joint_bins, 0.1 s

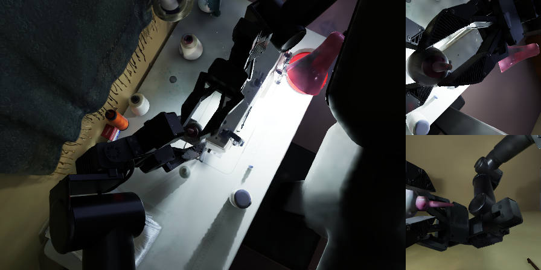R joints -26 -51 80 -100 -39 -40 27, 254 47 388, 7 99 13, 100 -7 -2, 37. L joints -36 54 -56 -120 9 12 -75, 252 46 319, -39 -57 -72, -80 60 -4, 47. Camera 179 149 1000, 8 -16 -98, -88 -47 0

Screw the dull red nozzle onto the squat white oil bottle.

126 128 129 128 127 129 130 0 127 127 127 130 128 126 127 4
